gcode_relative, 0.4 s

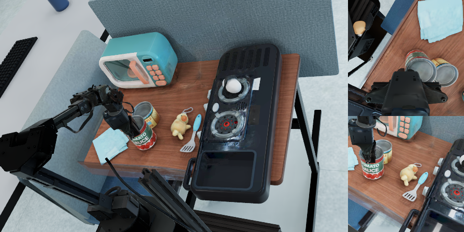R 216 65 98, 1 4 -100, 78 62 4, 5. Camera -172 -512 743, 48 52 -71, 34 -85 -40

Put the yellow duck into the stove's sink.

G91 G1 X-0.1 Y0.3 Z-0.6 A-0.8 B-0.3 C0.3 S27.2
